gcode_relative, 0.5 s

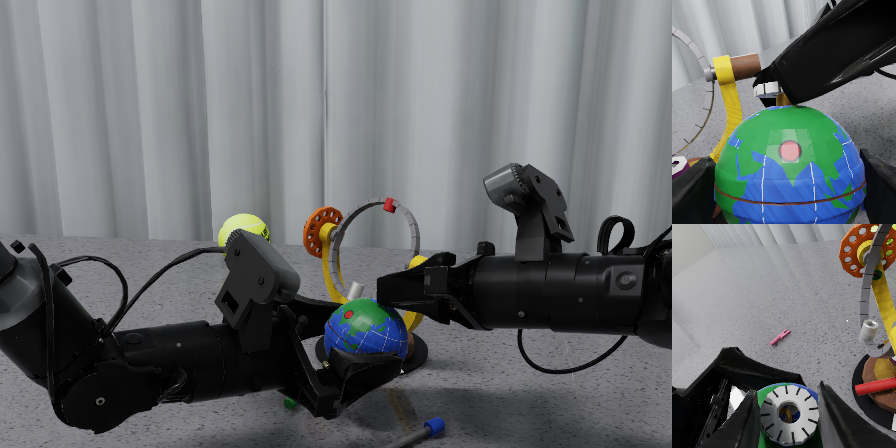R 322 -56 118, 40 88 -24, 77 -47 -43, 29. L 309 -23 76, 60 -79 -12, -80 -58 -16, 73. Camera -311 -83 391, 94 12 -32, 13 -99 0

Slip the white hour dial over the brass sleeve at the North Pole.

T1 G91 G1 X-0.3 Y0.2 Z-0.5 A0.0 B0.0 C0.0 S0.0
T2 G91 G1 X0.0 Y0.0 Z0.0 A0.0 B0.0 C0.0 S32.9
